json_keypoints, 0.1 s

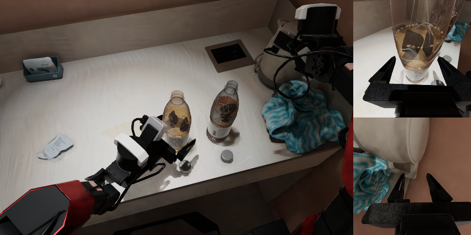R 419 -489 203, 55 -66 -51, 33 -39 86, 51. L 336 -110 79, 59 -78 -23, -80 -61 1, 99. Camera 29 -45 654, 51 -10 -85, -20 -98 0
{"right": {"points": [353.5, -410.0, 264.9, 407.7, -475.0, 172.7, 431.3, -502.9, 233.6]}, "left": {"points": [265.1, -16.6, 106.9, 288.0, -145.7, 79.4, 383.1, -73.5, 78.6]}}

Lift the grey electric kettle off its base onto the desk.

{"right": {"points": [359.6, -420.9, 258.3, 413.2, -486.1, 165.6, 436.7, -514.9, 227.7]}, "left": {"points": [256.2, -4.3, 110.9, 277.9, -133.9, 83.3, 374.3, -61.4, 82.2]}}
